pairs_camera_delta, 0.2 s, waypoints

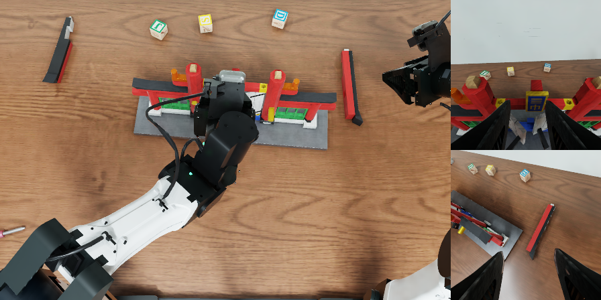R 321 -143 779, -47 -28 84, 85 -41 34, 57. L 4 -110 767, 8 -79 61, 100 9 -1, 42. Camera 885, 1 -33 -94

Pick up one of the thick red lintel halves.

R: position x=+3 y=-21 z=+28 rotation rx=-7.6 ry=+4.0 rz=+4.4 grip=+1 | L: position x=-11 y=-12 z=-16 rotation rx=-1.1 ry=+2.6 rz=+3.7 grip=+1
